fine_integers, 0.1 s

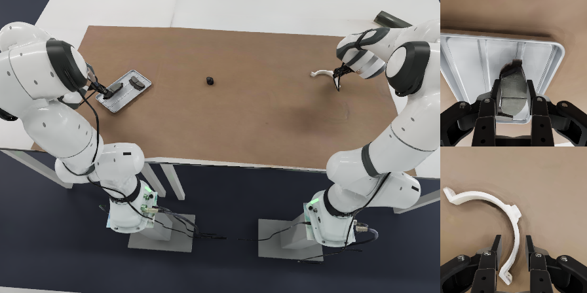R 612 -489 43, 34 15 -93, 41 -91 0, 30. L 429 584 42, 32 -20 -93, 52 86 -1, 34. Camera -285 29 969, 45 2 -89, 6 -100 1
61217,-48852,4302,-29422,-6299,-5617,3009,42914,58442,4153,7377,26654,-1533,3408

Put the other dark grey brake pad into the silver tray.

61701,-49032,4537,-29424,-6248,-5755,3039,42732,58539,4155,7318,26665,-1412,0
